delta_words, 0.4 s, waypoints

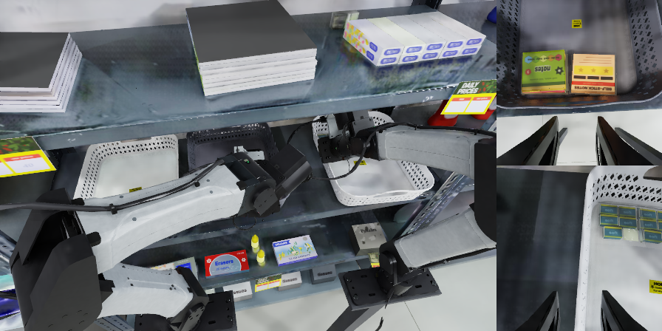R 224 560 563, -9 75 66, 97 -7 21, 35. L 2 523 371, -9 80 59, 99 1 14, 33. Camera 662, 0 74 67, 100 0 0

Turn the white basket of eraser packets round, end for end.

R left 1 up 7 away 4 tipaway 2 cw 5 tipright 6 close 1 L left 16 down 14 near 14 tipnear 2 ccw 1 tipleft 1 open 1
